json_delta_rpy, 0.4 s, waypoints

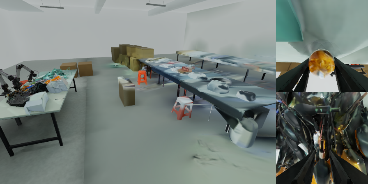R 268 -372 84, 27 -37 -89, -95 8 -32, 35. L 163 396 17, -42 -8 -91, 16 -99 1, 54. Camera 1726 -3287 1052, 27 88 -39, 95 -30 0

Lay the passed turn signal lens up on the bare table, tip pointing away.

{"right": {"position": {"x": 0.2, "y": 0.4, "z": 0.8}, "rotation": {"roll": 0.0, "pitch": 0.1, "yaw": -0.2}, "grip": 0.33}, "left": {"position": {"x": 4.7, "y": 2.9, "z": -5.7}, "rotation": {"roll": 0.6, "pitch": -1.2, "yaw": -0.4}, "grip": 0.20}}
